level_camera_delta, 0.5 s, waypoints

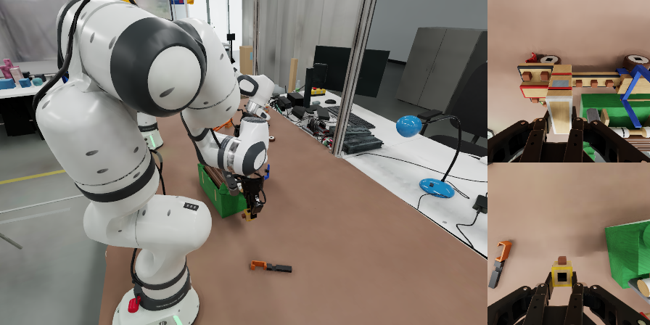R 28 613 642, 0 100 0, -33 0 94, 32. L -37 579 1088, -43 87 -23, 47 0 -88, 32. Camera 716, 0 53 85, 100 0 0

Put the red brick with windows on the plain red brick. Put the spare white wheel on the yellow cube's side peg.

R500500500500500500469 L499510501500500501468
